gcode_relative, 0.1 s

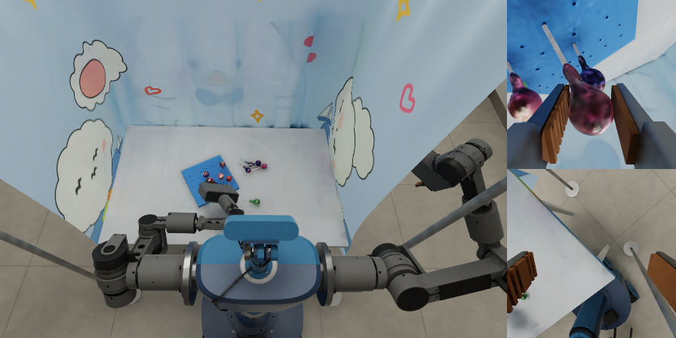R 300 -494 382, 30 1 -95, -67 -71 -22, 68. L 419 187 95, 72 41 -56, -14 87 47, 25. Camera -174 26 1229, 50 -2 -86, 0 -100 2

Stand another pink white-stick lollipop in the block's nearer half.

T2 G91 G1 X0.6 Y-0.1 Z-0.2 A0.0 B0.0 C0.0 S10.2
